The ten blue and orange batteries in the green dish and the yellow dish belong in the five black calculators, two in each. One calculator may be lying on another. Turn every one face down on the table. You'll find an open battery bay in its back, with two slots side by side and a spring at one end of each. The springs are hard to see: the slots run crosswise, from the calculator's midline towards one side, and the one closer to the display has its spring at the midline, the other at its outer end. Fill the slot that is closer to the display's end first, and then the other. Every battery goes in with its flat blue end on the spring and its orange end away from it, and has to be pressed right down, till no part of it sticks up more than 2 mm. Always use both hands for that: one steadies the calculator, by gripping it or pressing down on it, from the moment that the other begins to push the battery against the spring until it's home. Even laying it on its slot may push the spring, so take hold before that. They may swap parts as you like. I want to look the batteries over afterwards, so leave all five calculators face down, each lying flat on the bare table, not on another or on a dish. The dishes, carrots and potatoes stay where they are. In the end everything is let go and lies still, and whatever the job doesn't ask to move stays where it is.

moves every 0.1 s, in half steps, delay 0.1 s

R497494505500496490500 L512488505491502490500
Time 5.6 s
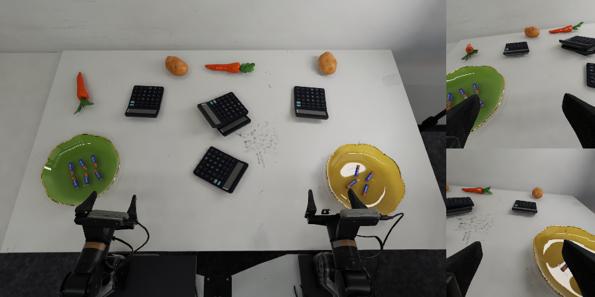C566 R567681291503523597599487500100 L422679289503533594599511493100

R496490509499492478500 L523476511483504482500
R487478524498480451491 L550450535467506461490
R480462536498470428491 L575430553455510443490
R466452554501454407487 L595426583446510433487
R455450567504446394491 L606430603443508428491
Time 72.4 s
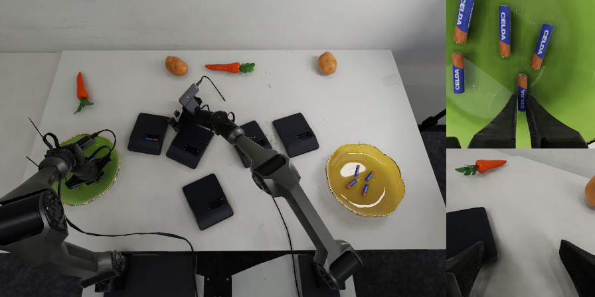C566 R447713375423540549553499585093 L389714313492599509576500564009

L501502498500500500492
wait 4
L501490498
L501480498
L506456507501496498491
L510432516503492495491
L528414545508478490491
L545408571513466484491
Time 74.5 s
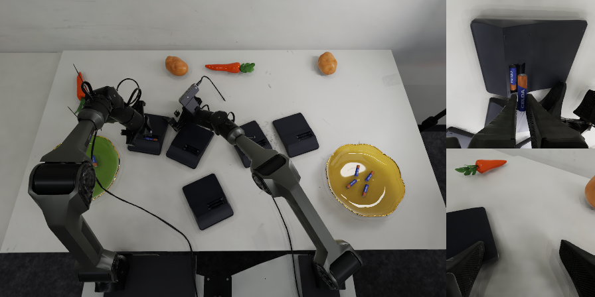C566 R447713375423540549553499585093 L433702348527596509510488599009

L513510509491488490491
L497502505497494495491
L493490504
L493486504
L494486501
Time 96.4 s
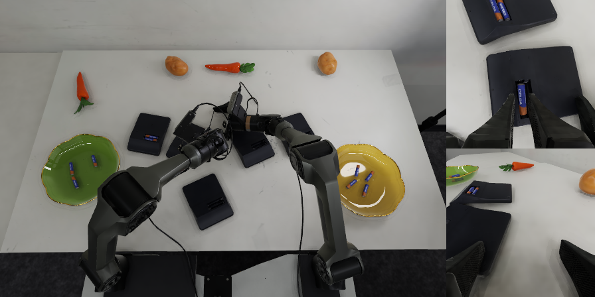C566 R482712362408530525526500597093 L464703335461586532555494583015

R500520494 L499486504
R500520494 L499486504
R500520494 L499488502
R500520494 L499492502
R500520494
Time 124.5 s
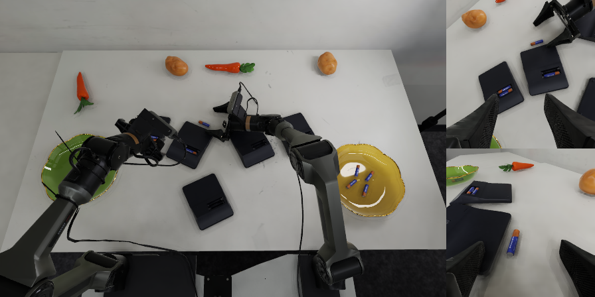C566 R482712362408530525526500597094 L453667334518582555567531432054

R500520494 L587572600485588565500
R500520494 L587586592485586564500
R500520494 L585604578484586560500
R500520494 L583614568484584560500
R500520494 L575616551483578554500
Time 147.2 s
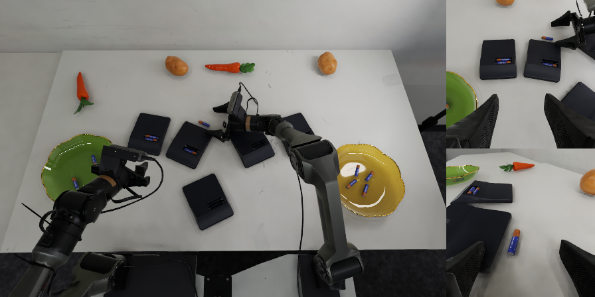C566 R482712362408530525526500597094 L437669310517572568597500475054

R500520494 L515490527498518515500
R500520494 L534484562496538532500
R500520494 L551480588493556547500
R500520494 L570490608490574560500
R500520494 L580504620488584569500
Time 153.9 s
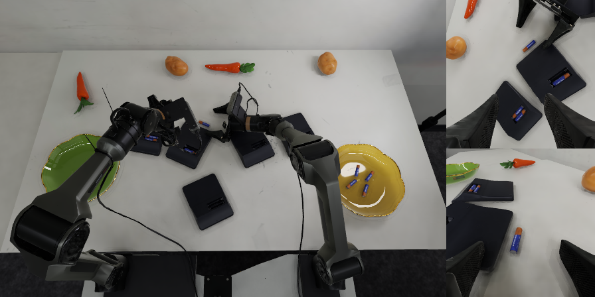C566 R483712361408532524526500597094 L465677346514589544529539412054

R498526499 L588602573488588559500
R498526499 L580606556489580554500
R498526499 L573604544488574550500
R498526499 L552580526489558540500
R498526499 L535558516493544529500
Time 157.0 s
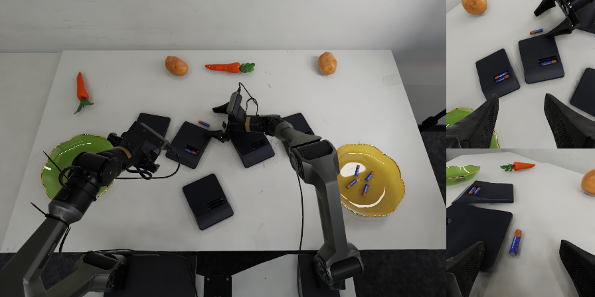C566 R482712362408530524525500597094 L443668318517579559585519450054

R499520496 L466510447510454458500
R499520496 L483504475508472473500
R501520496 L492500492506484484500
R501520496 L498498500504490491500
R501520496 L499498502504494493500
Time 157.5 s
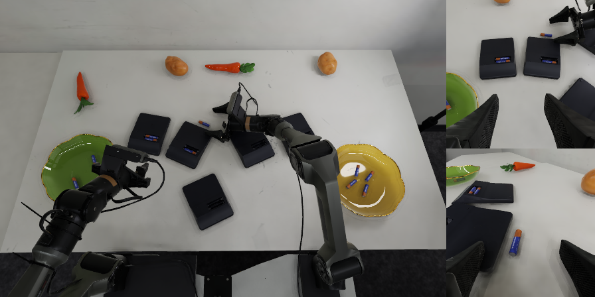C566 R482712362408530524525500597094 L437669309517573566596502472054

R501520496 L499498504503494495500
R501520496 L497498505503496497500
R501520496
R501520496
R501520496
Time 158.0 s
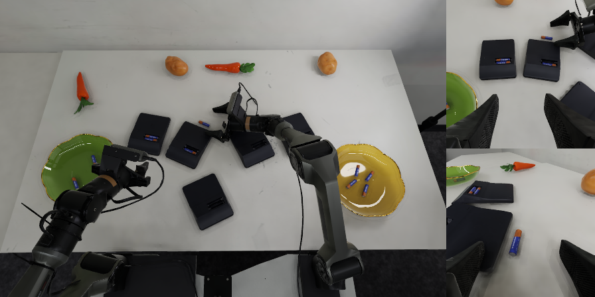C566 R482712362408530524525500597094 L437669310517572567597501474054

R501520496
R501520496
R501520496 L507496513500508506500
R501520496 L515492525498518515500
R501520496 L535484559496540532500
R501520496 L553480588493558547500
R501520496 L573490610490576560500
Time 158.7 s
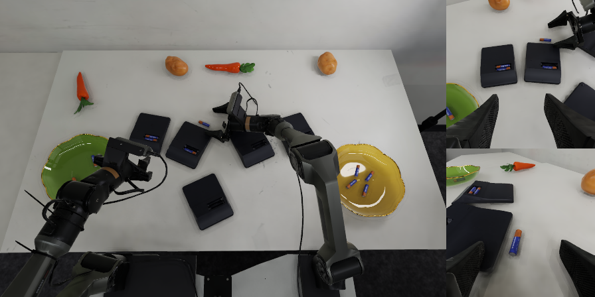C566 R482712362408530524525500597094 L440667316518573566593508465054

R501520496 L582502620488584569500
R501520496 L588522620489590571500
R501520496 L591540615488590569500
R501520496 L594562604486590567500
R501520496 L596576595487590563500
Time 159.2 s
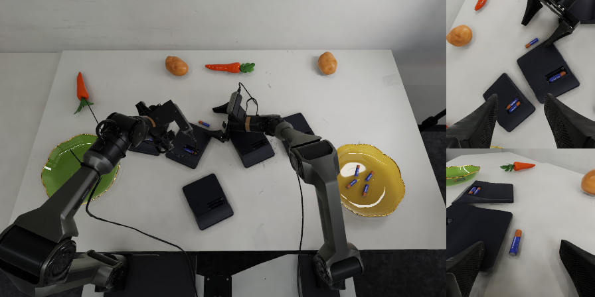C566 R482712362408530524525500597094 L459672340516586549549537421054

R501520496 L593594584486588561500
R501520496 L591604574485588557500
R501520496 L582606556486580553500
R501520496 L574604541487574549500
R499520496 L553580524489558538500
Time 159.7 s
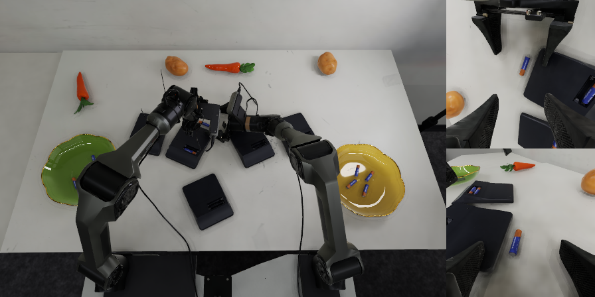C566 R482712362408530524525500597094 L477693356506593535483535408054

R501520496 L536560514490542527500
R501520496 L517530504494524516500
R501520496 L508512498496514509500
R499520496 L503502495498508507500
R501520496 L503500495497504505500
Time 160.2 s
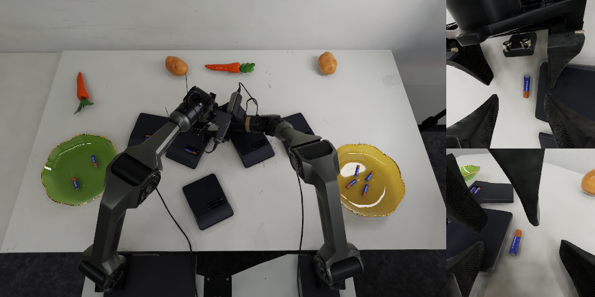C566 R482712362408530524525500597094 L483704358502595531459529413054

R501520496 L502500493497504505500
R501520496 L502502493497504505500
R501520496 L500502494
R501520496 L501502496
R501520496
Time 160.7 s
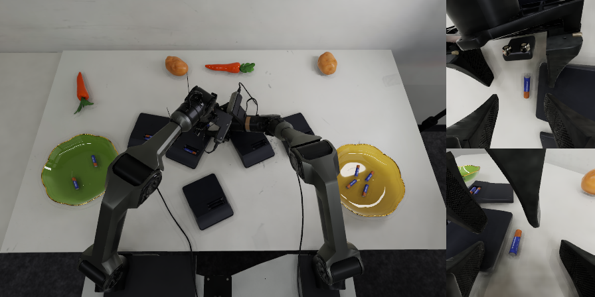C566 R482712362408530524525500597094 L483703358501595530457528414054

R501520496
R499520496
R501520496
R499516496 L491486496500492494500
R499512496 L484472492501484489500
R501496496 L462442479505464478500
R503482495 L444418467509446469500
R507466494 L426398453512428456500
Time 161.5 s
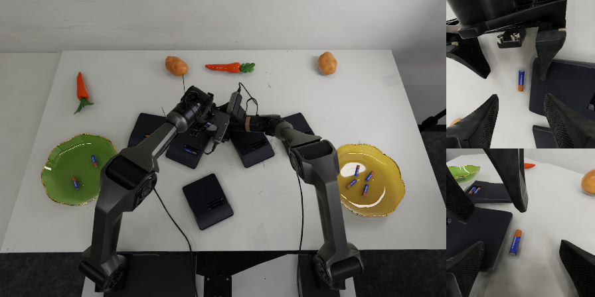C566 R482712362408530524525500597094 L480699355501595530466529411054

R511448495 L416388445515420447500
R512446497 L412396427514414441500
R510444500 L409406418514410439500
R509450504 L410424403513408437500
R508460506 L410438395512408433500
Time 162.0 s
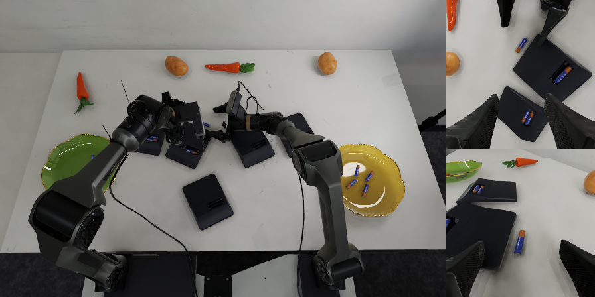C566 R483710360409535523524499597094 L463676342511590543527539412054

R508466506 L411460384513408429500
R505466505 L414476379514408426500
R505466505 L426496385513414429500
R506466507 L434506395514418431500
R506470507 L452510423511436446500
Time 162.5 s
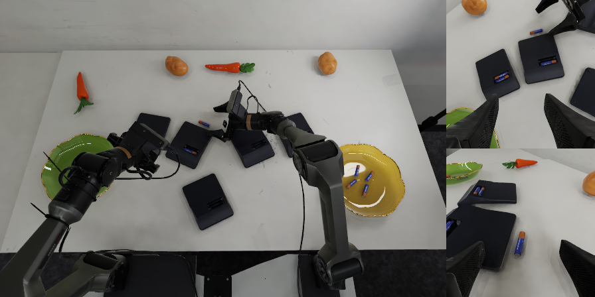C566 R483708360409535523524499597094 L443668318517579559584519450054

R503480503 L466510445510452458500
R500490500 L481506474508472473500
R498496499 L492502492504484484500
R497498497 L498498500504492491500
L499498504504494493500
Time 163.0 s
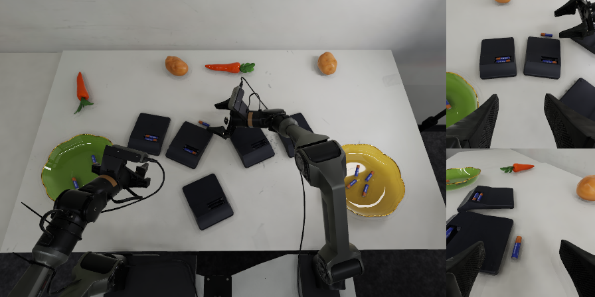C566 R484705361409534524526500597094 L437670309517573566596502473054

L499498504505496495500
L499498504503496495500
hold
hold
hold
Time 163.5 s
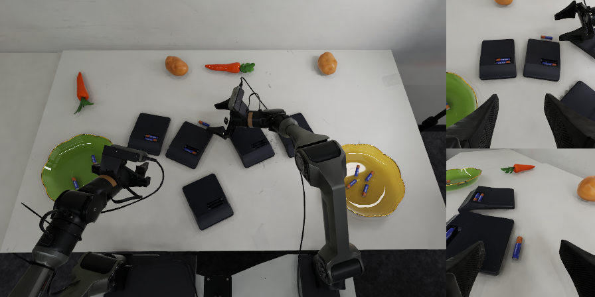C566 R484705361409533524526500597094 L437669310517572567597501474054

hold
hold
R496508501 L507496513500508506500
R492516502 L515492525498518515500
R486530503 L534484560496538532500
R481546505 L551480588494558549500
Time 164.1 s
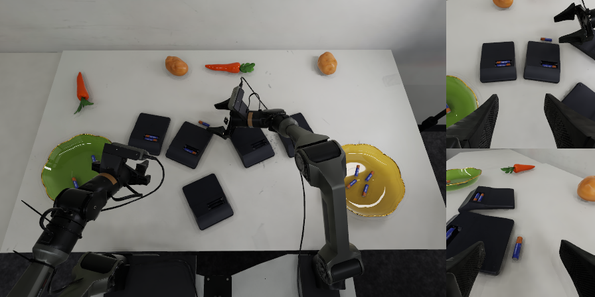C566 R484705361409533524525500597094 L438668312518572567596503471054

R483550504 L571490610491576562500
R484548504 L582502620489586571500
R493540504 L588522620489590571500
R497536505 L591540615489592571500
R499528504 L590562605488592567500
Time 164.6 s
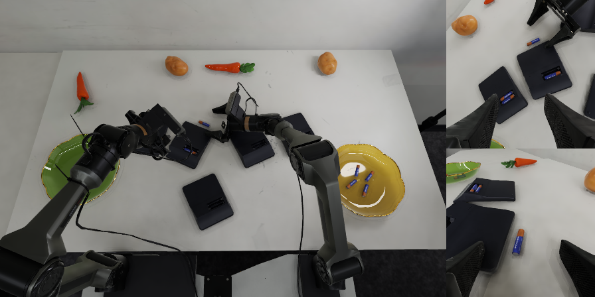C566 R482712361409533523525500597094 L455669335517583552562532428054

R501528504 L592576596487590565500
R502528501 L591592584487590563500
R500528502 L589604575486588561500
R500528502 L578606557487582555500
R500528500 L571604544487574549500
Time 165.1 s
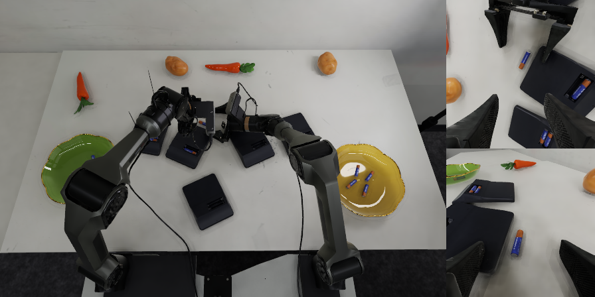C566 R482712361408532524525500597094 L475689354509593537495537407054

R502528500 L550580527491558537500
R502528500 L535560516493542529500
R502526501 L516530504496526517500
R502524501 L506512499497514511500
R504524501 L501502496498508507500
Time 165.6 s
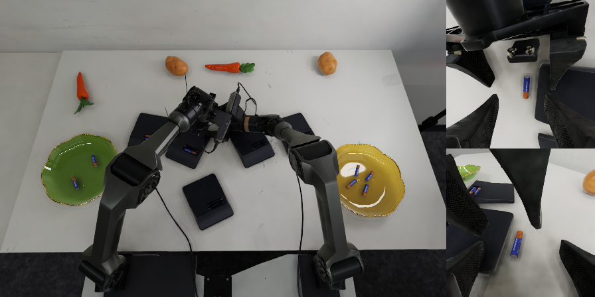C566 R481712361408530524525500597094 L483704358502595530460529413054

R504524499 L499498496498504507500
R504524499 L499500496498504507500
R504524499499502494500 L499502494498504507500
R506524499499502494500 L499502494499504504500
R504524499499502494500
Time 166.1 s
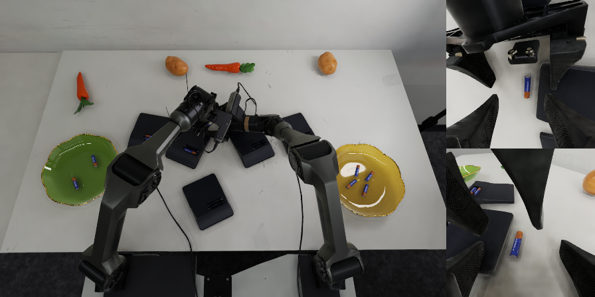C566 R481712361408530524525500597094 L483703358501595530458528414054

R504522499
R503520497
R503520497
R503520497 L492488494501492496500
R503520497 L483474490502484491500
R503520497 L462442479505464480500
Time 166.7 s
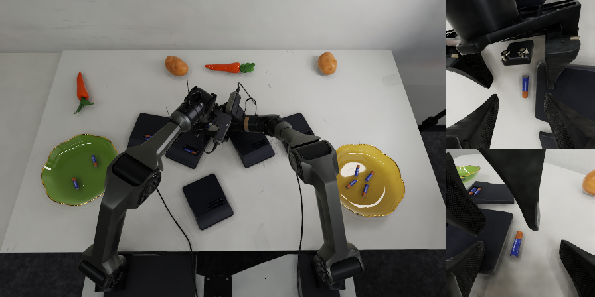C566 R481712361408530524525500597094 L483703357501596529458527414054

R503520497 L446414472511446468500
R503520497 L428394458514428455500
R503520497 L419386448515418447500
R503520497 L415392433516414440500
R503520497 L412402421515412438500
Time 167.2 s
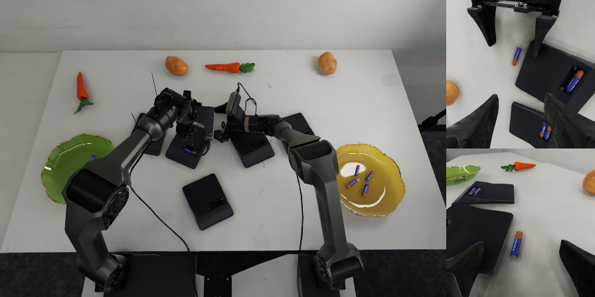C566 R481712361408530524525500597094 L470685348507593537499537407054

R503520497 L411420409515410435500
R503520497 L413434398514408433500
R503520497 L415456389515406428500
R503520497 L417470385514406426500
R503520497 L425488391515412428500
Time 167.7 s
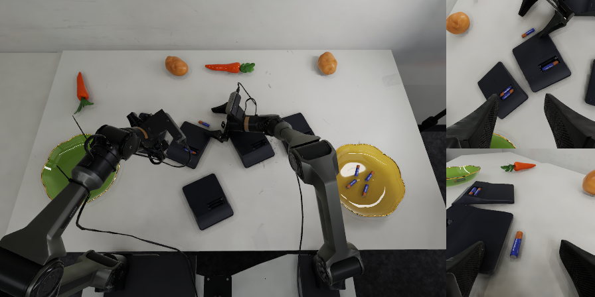C566 R481712361408530524525500597094 L450670327516584552566531431054

R503520497 L433500399514418431500
R503520497 L453504427513438445500
R503520497 L467504451510452456500
R503520497 L485498481510472473500
R503520497 L495494497508484484500
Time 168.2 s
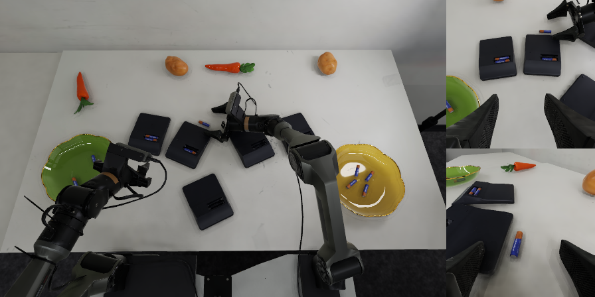C566 R481712361408530524525500597094 L437670309517574565595505470054

R503520497 L500492506506492490500
R503520497 L500490508504494493500
R503520497 L500490508505496495500
R503520497 L500492508505496495500
R503520497 L500492506505496497500
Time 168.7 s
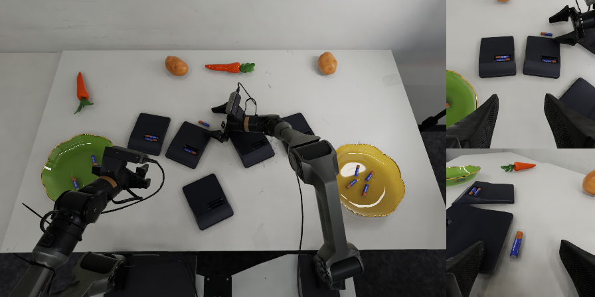C566 R481712361408530524525500597094 L437670309517573566596501473054

R503520497 L499494504
R503520497
R503520497
R503520497
R503520497
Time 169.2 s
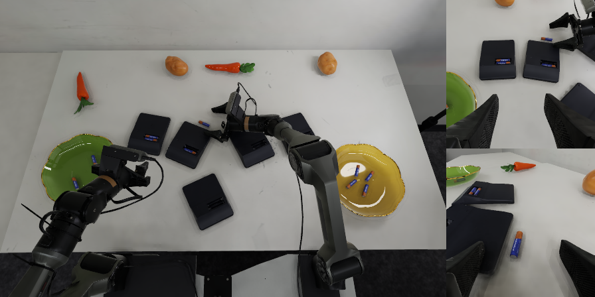C566 R481712361408530524525500597094 L437669310518571568597500475054

R503520497 L507496513498510509500
R503520497 L515492527498518515500
R503520497 L535482559496540532500
R503520497 L552480586491558548500
R503520497 L572490608488574561500
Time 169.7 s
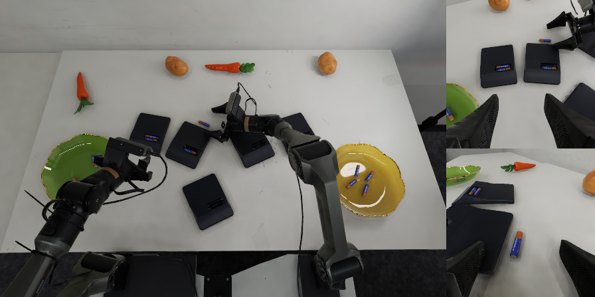C566 R481712361408530524525500597094 L440667316518573566593508465054

R503520497 L582502620488584567500
R503520497 L590524620488590569500
R503520497 L593540617488592569500
R503520497 L597562606487590565500
R503520497 L594576596487588563500
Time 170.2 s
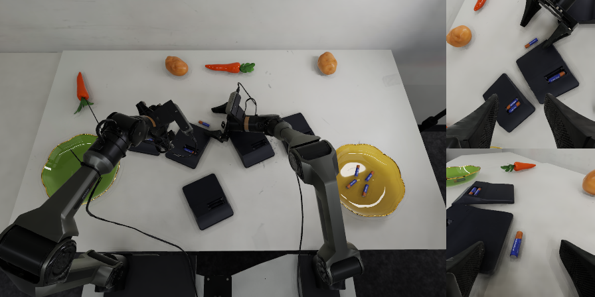C566 R481712361408530524525500597094 L459672340516586549548537421054

R503520497 L593592582486586559500
R503520497 L592602572485586557500
R503520497 L584606555486580551500
R503520497 L575604543487574547500
R503520497 L554582526488556536500
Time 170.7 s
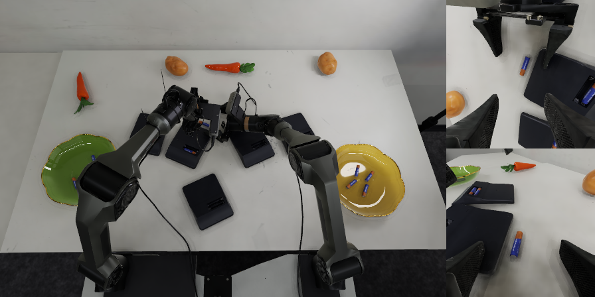C566 R481712361408530524525500597094 L477693356506593535482536408054

R503520497 L536560514490542527500
R503520497 L519530501494524516500
R503522497 L508512498496512507500
R503520497 L503502495497506505500
R503520497 L502500493497504503500
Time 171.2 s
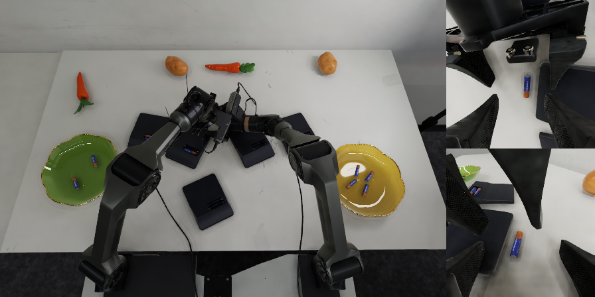C566 R481712361408530524525500597094 L483703358501595531459529413054

R503520497 L502502493497504503500
R503520497 L502502493497504503500
R503520497 L502502493
R503520497 L501502496
R503520497
R503520497
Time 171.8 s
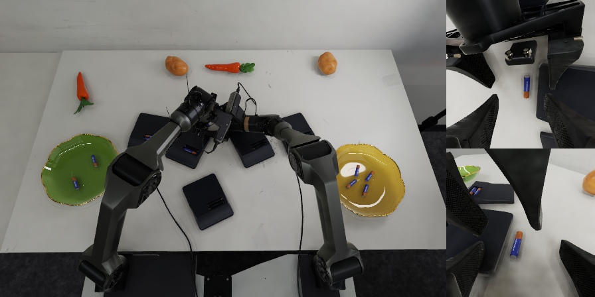C566 R481712361408530524525500597094 L483703358501595530457528414054

R503520497
R503520497
R503516497 L493486496501492496500
R501512498 L484472492502484491500
R503498497 L461442477505464480500
R506482499 L444418465507446469500
R510466498 L424398453512428456500
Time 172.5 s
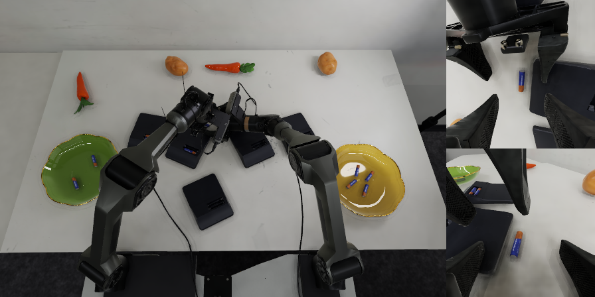C566 R481712361408530524525500597094 L480699355502595530466529411054

R514448497 L416388445514418449500
R514446497 L410396428515412443500
R512442499 L409406416514412441500
R509450504 L408426404515410436500
R507460504 L408440395515410435500
